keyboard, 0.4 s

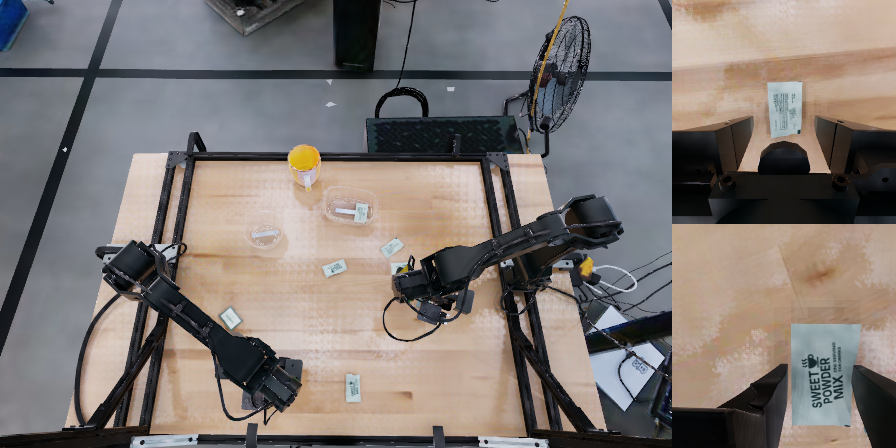R 223 974 245, 0 100 2, -95 -1 32, 33. L -160 988 76, -1 100 -1, 100 1 -9, 55. Camera 1020, 0 91 41, 100 0 0

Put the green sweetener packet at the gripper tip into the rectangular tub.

R> a74 r22 w56 q3 x5
